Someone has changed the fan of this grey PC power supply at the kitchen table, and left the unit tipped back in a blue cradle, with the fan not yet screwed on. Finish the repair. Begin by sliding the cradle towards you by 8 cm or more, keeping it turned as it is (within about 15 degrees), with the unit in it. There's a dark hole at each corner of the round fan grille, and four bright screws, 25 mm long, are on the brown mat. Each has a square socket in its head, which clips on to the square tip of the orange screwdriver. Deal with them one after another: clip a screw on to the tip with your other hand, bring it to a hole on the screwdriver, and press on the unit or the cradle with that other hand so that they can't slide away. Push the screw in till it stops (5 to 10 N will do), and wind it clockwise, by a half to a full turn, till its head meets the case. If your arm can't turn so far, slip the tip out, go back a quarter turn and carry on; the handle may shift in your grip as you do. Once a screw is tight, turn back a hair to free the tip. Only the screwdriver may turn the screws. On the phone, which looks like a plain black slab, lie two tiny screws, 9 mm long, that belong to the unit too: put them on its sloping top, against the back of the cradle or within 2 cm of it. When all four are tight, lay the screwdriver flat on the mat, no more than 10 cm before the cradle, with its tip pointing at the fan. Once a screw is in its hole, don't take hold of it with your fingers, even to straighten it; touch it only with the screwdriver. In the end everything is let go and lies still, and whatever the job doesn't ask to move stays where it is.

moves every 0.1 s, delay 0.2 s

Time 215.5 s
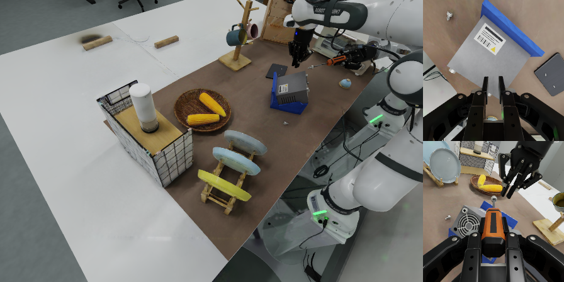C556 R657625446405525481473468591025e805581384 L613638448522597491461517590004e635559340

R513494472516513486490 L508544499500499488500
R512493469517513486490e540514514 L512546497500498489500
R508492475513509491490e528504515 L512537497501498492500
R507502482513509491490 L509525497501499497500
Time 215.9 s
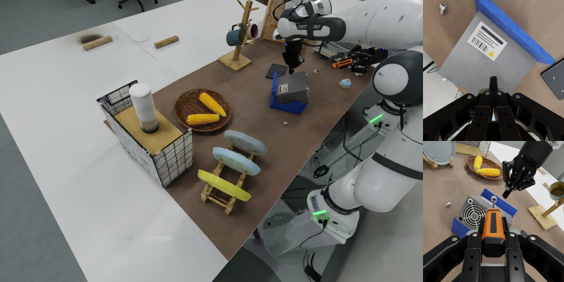C556 R661625439408540497479459589025e818590384 L614649448535593489463524590000e630561343

R506513489514511488490 L506515497
R502514494511509490490 L503507497
R499517493509507491490 L504506497502499502500
R498517495508506493490 L505508497502499502500
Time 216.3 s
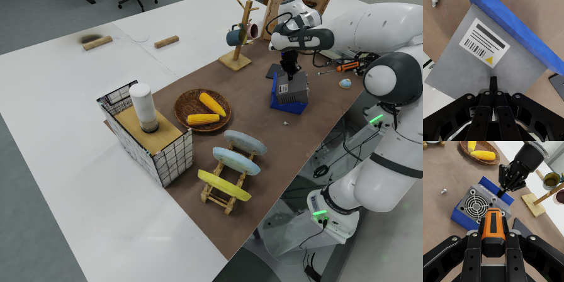C556 R665626436413548512485450585025e824592387 L616655448539591489464526590000e628563345

R497514496507504494490 L505508497502499502500
R495511497505503495490 L506509495
R493508500504502497490 L508510494501500502500
R493505501503501498490 L507508495
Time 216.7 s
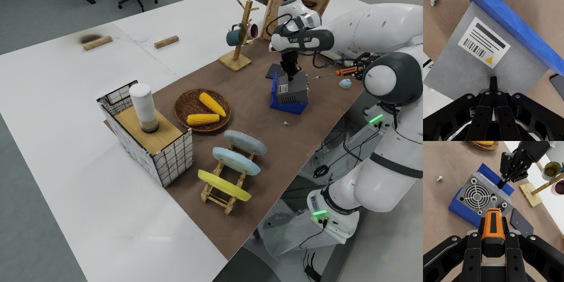C556 R665630434417552519486447584025e824592387 L617656447540591489464527590000e628563345

R491504502502500498490 L505506495
R489504500 L505505496
R488504499 L505506496
R486504498 L505506496
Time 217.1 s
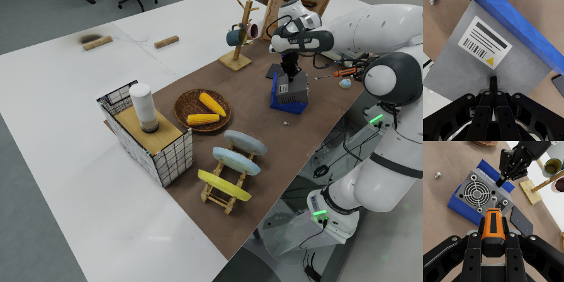C556 R665631435418553520486447584025e823592386 L618657447540591488465527590000e628563345

R485504498 L505506496
R484504498503499500490 L505505495
R486502498503498500490 L505505495
R488501497503498499490 L505505495
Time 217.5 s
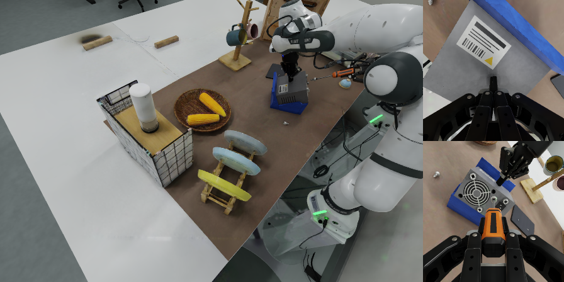C556 R664632436418553521487447584025e821591386 L618657447539592490464525590000e628562344

R490500497503498499490 L505505495
R491499496503498499490 L505505495
R492499496503498499490 L505505495
R492499497503498499490 L505505495
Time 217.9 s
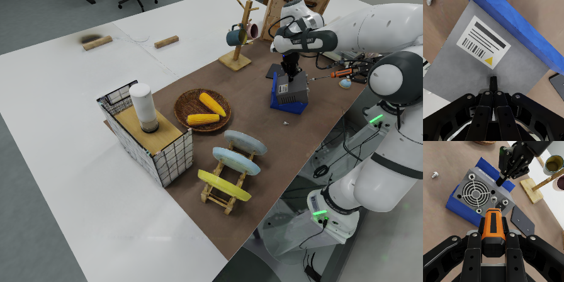C556 R663633436418553521487448584025e819590385 L618657447537592491463523590000e629562343

R492500497503498499490 L505505495
R494501499 L505505495
R496501500 L505505495
L505505495
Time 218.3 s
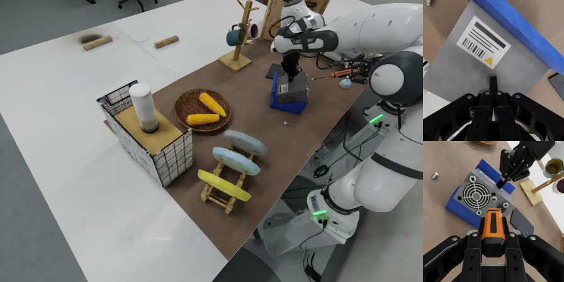C556 R661633435418553521486445583025e818588385 L618657447537592491463523590000e630561343

L505505495
R502499499 L505505495
R502499499 L505505495
R502499499 L505505495
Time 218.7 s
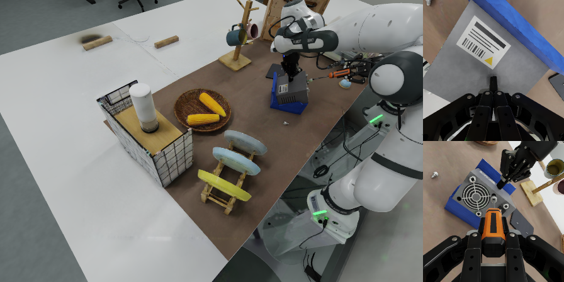C556 R660633435418554521485445582025e816586385 L618657447537592491463523590000e630561343

R502499499 L505505495
R502499499 L505505495
R502499499 L505505495
R502499499 L505505495
R502499499 L505505495
L506506495
R501500499 L506506495
L507506496
R500502501 L508506496
R500502501 L508506496
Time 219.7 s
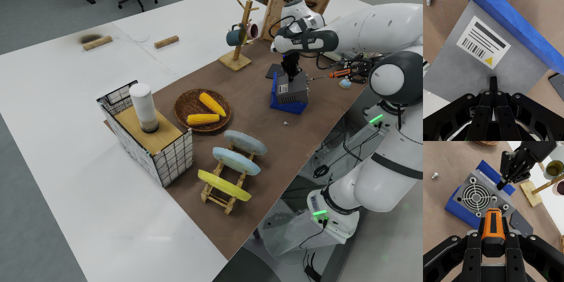C556 R660633435418553521485445582025e817587385 L618657447537592491463523590000e630561343

R499502501 L508506496
R499502502 L508506496
R499502502 L508506496
R499501502 L508506496
R499501502 L508506496
R499501502 L508506496
R499501502 L508506496
R499501502 L508506496
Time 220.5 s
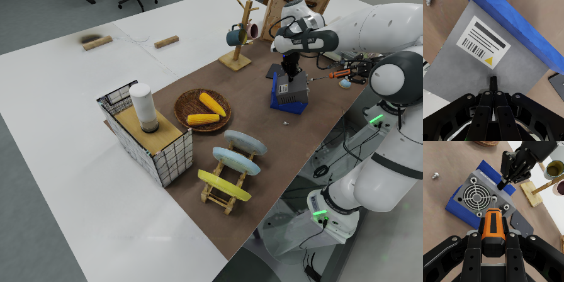C556 R660633435418553521485445582025e817587385 L618657447537593491463523590000e630561343

R499501502 L508506496
R499500502 L508506496
L508506496
L508506496
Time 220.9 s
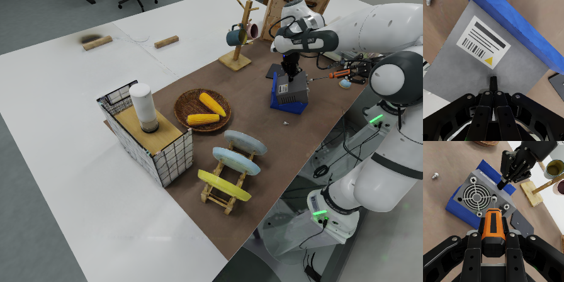C556 R660633435418553521486445582025e816587385 L618657447537593491463523590000e630561343

L508506496
L508506496
L508506496
R498500498 L508506496
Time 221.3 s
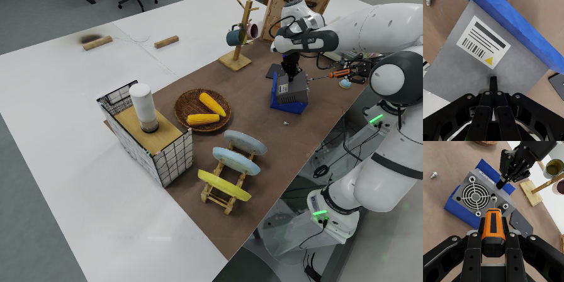C556 R660633435418553521486445582025e816587385 L618657447537593491463523590000e630561343

R498501498 L508506496
R497501498 L508506496
R497501498 L508506496
R497501498 L508506496
R497500498 L508506496
R497500498 L508506496
R498500498 L508506496
R498501499 L508506496
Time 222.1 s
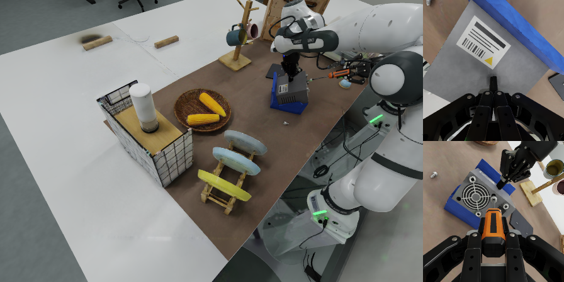C556 R660633435418553521486445582025e816587385 L618657447537593491463523590000e630561343

L508506496
L508506496
L508506496
L508506496
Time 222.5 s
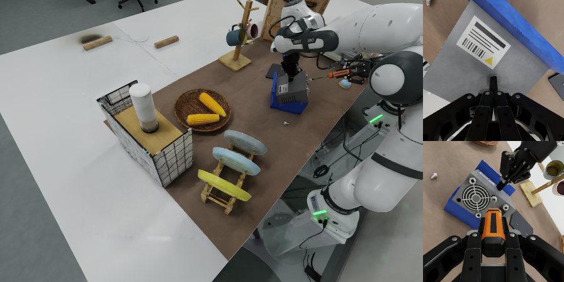C556 R659633435418553521486445582025e815587384 L618657447537593491463523590000e630561343

L508506496
L508506496
L508506496
L508506496
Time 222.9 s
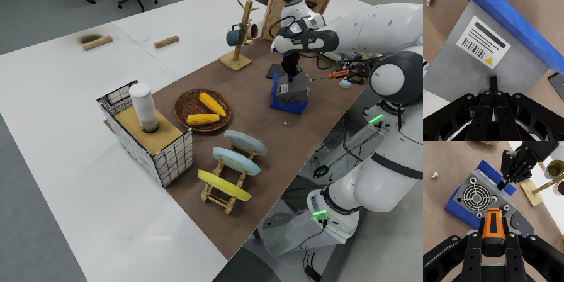C556 R659633435418553521485445582025e815587385 L618657447537593491463523590000e630561343

L508506496
L508506496
R501500501500500501490 L508506496
R501500503499499502490 L508506496
R500501503 L508506496
R500501503 L508506496
R499501502 L508506496
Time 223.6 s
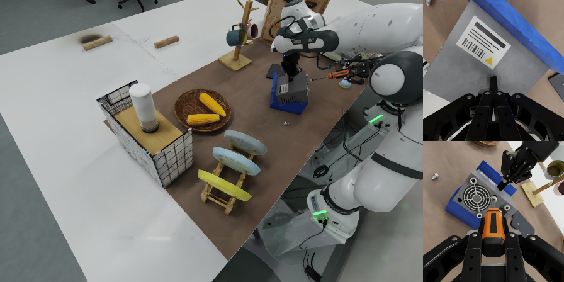C556 R659634435417552520485446583025e815587384 L618657447537593491463523590000e630561343

L508506496
R498501500 L508506496
R498502499 L508506496
R497503500 L508506496
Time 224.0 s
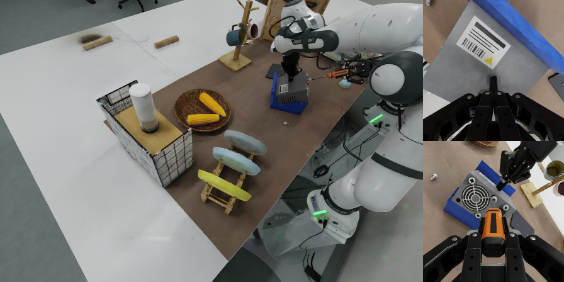C556 R659634436417552520486446583025e814586384 L618657447537593491463523590000e630561343

R496504500e493495500 L508506496
R496504500e492495500 L508506496
R495504500 L508506496
R496504501 L508506496
